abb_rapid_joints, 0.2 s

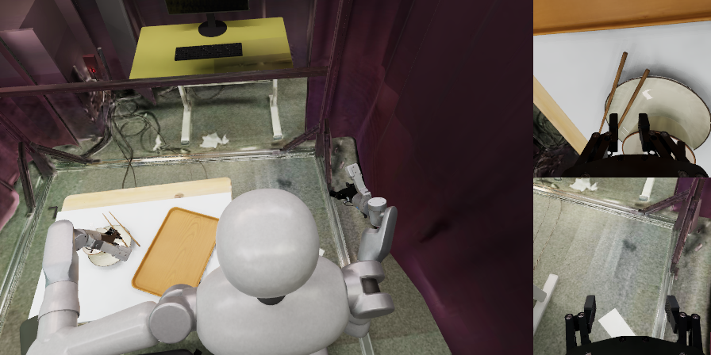R joints -2 9 25 -116 -27 53 61, 462 -329 162, 77 22 -60, 27 -96 -1, 69. L joints 52 80 -45 -85 18 -43 -58, 345 561 145, 31 -12 -94, -80 50 -33, 20. Camera -161 12 1260, 54 -4 -84, -11 -99 -2
T_ROB_R: MoveAbsJ [-2.3,9.2,25.5,-115.5,-26.9,52.8,61.3], vmax, fine, tool0;
T_ROB_R: g_MoveTo 69.4;
T_ROB_L: MoveAbsJ [51.9,80.1,-44.6,-84.6,18.2,-43.3,-57.6], vmax, fine, tool0;
T_ROB_L: g_MoveTo 19.8;

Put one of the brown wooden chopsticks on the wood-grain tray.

T_ROB_L: MoveAbsJ [56.4,89.2,-39.5,-82.0,21.0,-44.1,-49.9], vmax, fine, tool0;
T_ROB_L: g_MoveTo 19.3;
